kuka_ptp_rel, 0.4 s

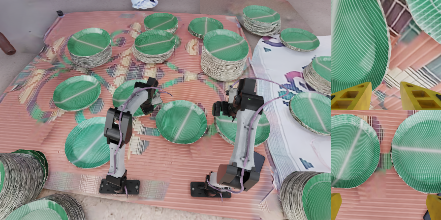R joints -14 79 97 -82 -7 -10, 285 -279 299, 46 1 -89, -2 -100 -2, 94. L joints -18 116 100 -64 -12 39, 416 131 111, 21 15 -97, -80 -54 -26, 31. Camera -185 -5 982, 57 2 -82, 3 -100 0

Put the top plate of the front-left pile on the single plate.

L: PTP_REL {A1 -0.27, A2 1.77, A3 0.27, A4 1.05, A5 0.08, A6 -0.50}
L: GRIP(31.4)
